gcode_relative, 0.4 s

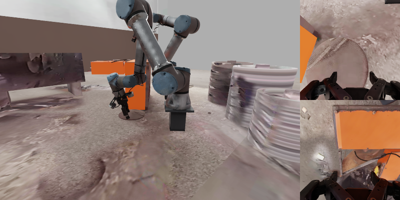R 371 -384 562, 47 1 -88, 0 100 1, 88. L 336 187 20, -25 -17 -95, -16 98 -13, 88. Camera 128 1172 453, 5 -95 -30, -100 -5 0

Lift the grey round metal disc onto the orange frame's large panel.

T2 G91 G1 X0.4 Y1.1 Z-4.1 A0.7 B-6.9 C0.1 S87.6
